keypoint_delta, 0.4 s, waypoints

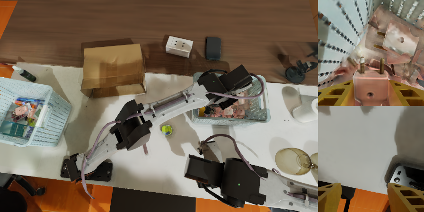R 146 620 -35, 1 100 -1, 98 -1 18, 51. L 245 643 256, 47 84 26, 45 2 -89, 32. Camera 719, -4 95 32, 100 4 0

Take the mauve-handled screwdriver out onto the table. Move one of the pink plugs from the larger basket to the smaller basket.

R500500500495500500504500501 L506506497489498524518500468
